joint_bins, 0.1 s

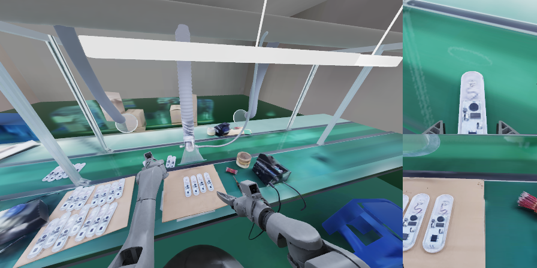R joints -94 -11 -6 -160 0 -60 7, 403 -127 107, 79 25 -57, 30 -95 0, 119. L joints 45 -9 -6 -107 -16 49 46, 623 389 44, 62 52 -58, 64 -77 0, 45. Base. Camera 43 25 640, 87 -1 -49, 0 -100 1

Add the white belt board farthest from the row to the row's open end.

128 128 128 128 128 128 128 254 120 133 124 144 128 122 123 99 128 128 128
